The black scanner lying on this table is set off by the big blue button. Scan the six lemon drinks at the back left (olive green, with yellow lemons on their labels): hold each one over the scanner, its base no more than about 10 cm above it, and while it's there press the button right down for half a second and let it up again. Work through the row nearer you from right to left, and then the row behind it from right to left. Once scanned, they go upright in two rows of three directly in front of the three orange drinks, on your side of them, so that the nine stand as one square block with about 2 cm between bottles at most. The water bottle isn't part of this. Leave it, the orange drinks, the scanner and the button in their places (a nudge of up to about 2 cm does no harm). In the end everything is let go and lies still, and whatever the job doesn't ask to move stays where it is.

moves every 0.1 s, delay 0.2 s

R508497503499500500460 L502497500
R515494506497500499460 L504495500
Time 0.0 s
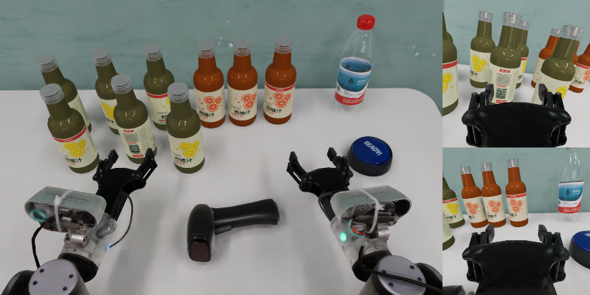C547 R540628361479507598403489480067e577613221 L458625362517506598403519515067e441607218

R525491510492500497460 L508491500501500502500
R528491512488500496464 L511490500
R528490512486501495476 L512487501502500503500
R525492511486500495491 L512486501503500505500
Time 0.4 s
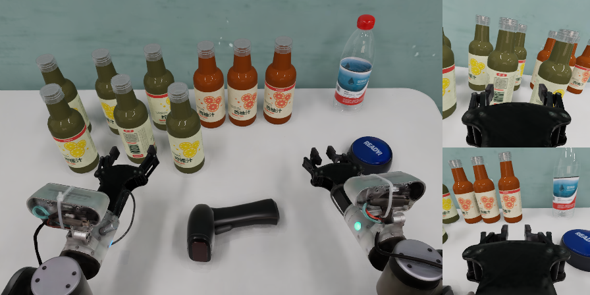C547 R548627364480521596402490481010e580613224 L460622362517506598403517515067e441607218

R523493510486500495500 L512486502503501506500e494499504
R522495510485500495500 L513486503503501505500e493499505
R521495510485500495500 L511487503503501505500
R522496511486500495500 L511489502503500505500
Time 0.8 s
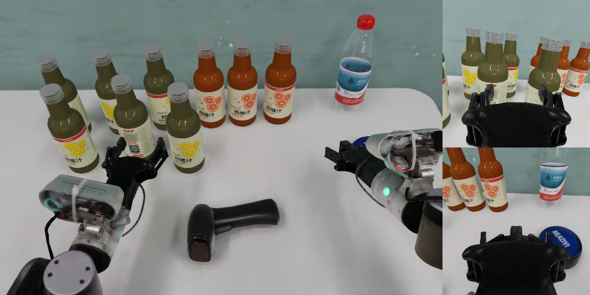C547 R556628367482544588402493483000e584612232 L465617363516503599402509516067e441607219

R522500511485501495500 L509490503502500505500
R522502510484501494500 L510491502502500503500
R521503511487500495500 L508492502502500502500
R518504510490500496500 L508495502
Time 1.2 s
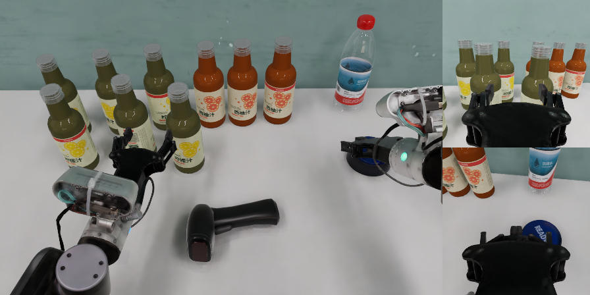C547 R565629370486565575401497484000e587609245 L468613364516501599401503516067e440607220

R514507506492500497500 L505495502
R509506505494500499500e512490514 L505496501501500501500
R507507504496500499500e513491510 L504496501e495499503
R508507503497500498500 L504497501e495499503
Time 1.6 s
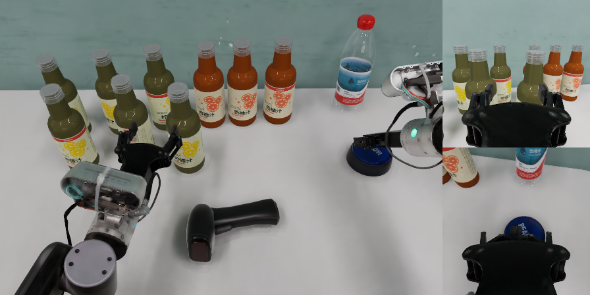C547 R570631373488574567401498484000e590605254 L471611364517500599401501517067e441607221

R505506502 L503498501
R504505502498500500500 L503498501
R503506502 L503498501
R503506502 L504497501
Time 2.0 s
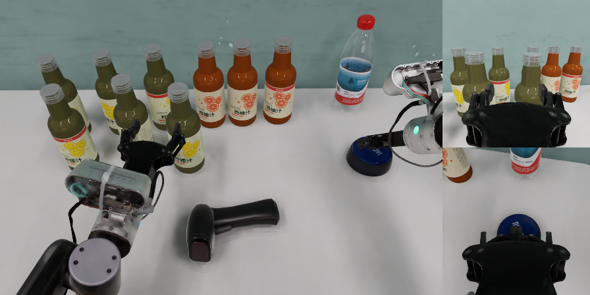C547 R573634374490576564401500485000e593602256 L472611364517500599401501517067e440607222

R502505501e509496501 L503498501
R501503500e508496501 L501498500
R502501500
hold
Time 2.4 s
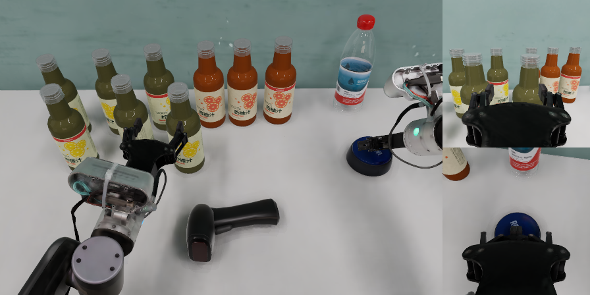C547 R574636374490576564401499485000e595602256 L473610365517500599401501517067e440607222

hold
hold
L508498504
L515495507
L518495513500501501500
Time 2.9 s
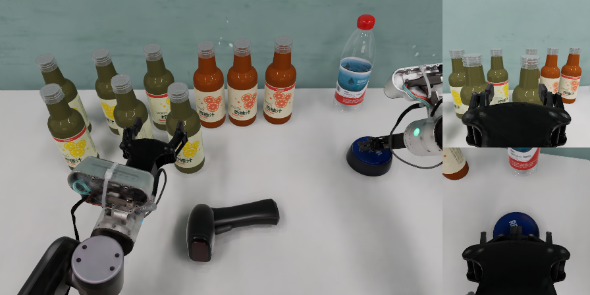C547 R574636374490576564401500484000e595601256 L473610365516500599401501516067e441607223

L514498516
L510499515
L507499513e498498516
L505500511e495497515
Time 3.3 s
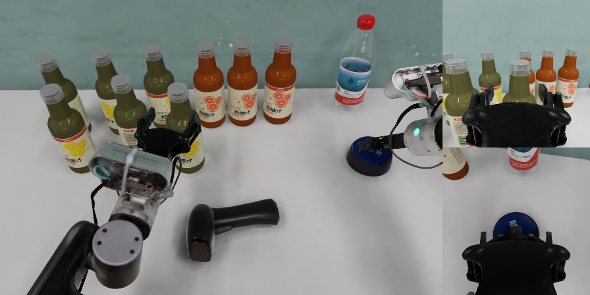C547 R574636374490576564401500484000e595601256 L479608370517500599401500517067e443607228

L504500510
L503501508
L502500508
L502500508
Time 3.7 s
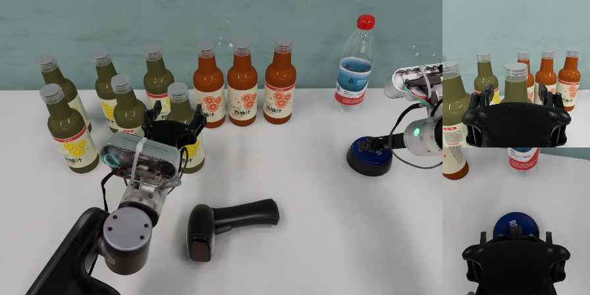C547 R574636374490576564401500484000e595601256 L481608374517500599401499517067e443607233

L502500508
L502500506e494497509
L502500503e493497506
hold
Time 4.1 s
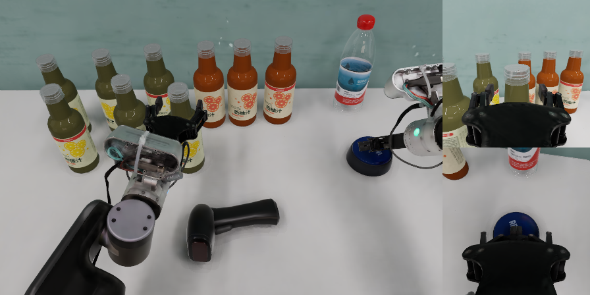C547 R574636374490576564401500484000e595601256 L481609377517501599401500517067e443606235

hold
hold
hold
L500500500500500500460
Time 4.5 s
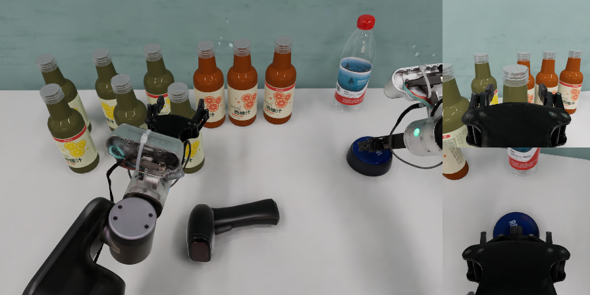C547 R574636374490576564401500484000e595601256 L481608377517500599401500517067e442606237

L500500500500500500460
L500500500500500500460
L500500500500500500464
L500500500500500500464
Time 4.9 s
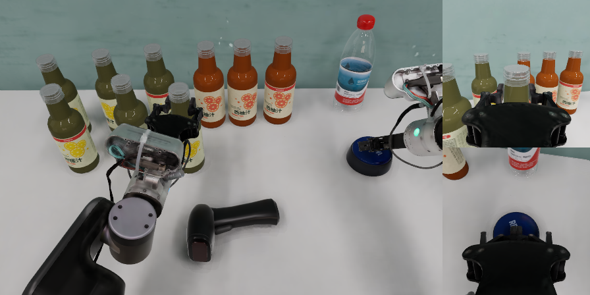C547 R574636374490576564401500484000e595601256 L481608377517500599401500517037e442606237

L500500500500500500464
L501490498
L502481497
L506470492501501500490
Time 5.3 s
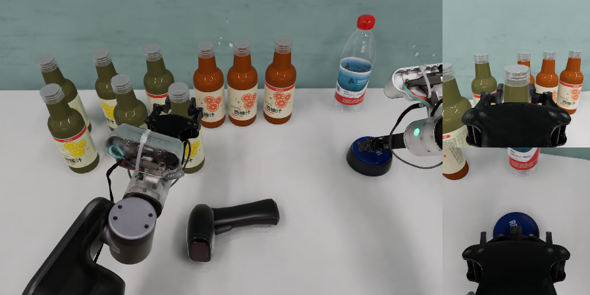C547 R574636374490576564401500484000e595601256 L481608377517501599401500517037e442606236

L509462488502502499490
L512462483503503499490
L513465480503503499490
L515470477502504499490
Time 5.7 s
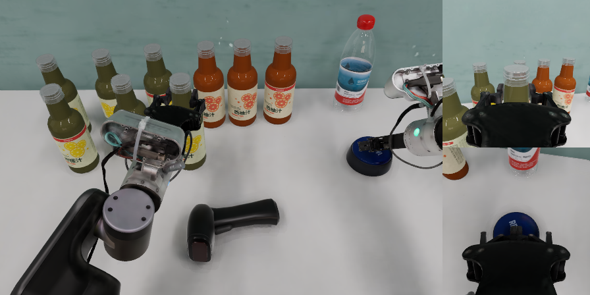C547 R574636374490576564401500484000e595601256 L484598372519502598402500519037e440606234

L516472475501504499490
L516476472501504500490
L516478470502504500490
L516482469502504499490
